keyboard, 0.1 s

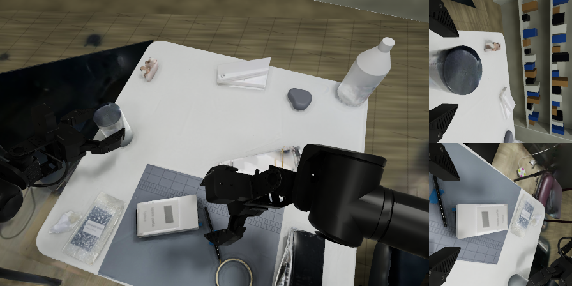R -27 645 160, -60 80 -3, -8 -3 100, 108. L -282 663 423, 52 43 74, 82 -1 -57, 108. Camera 759, 0 89 46, 100 0 0

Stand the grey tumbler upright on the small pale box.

L> x40
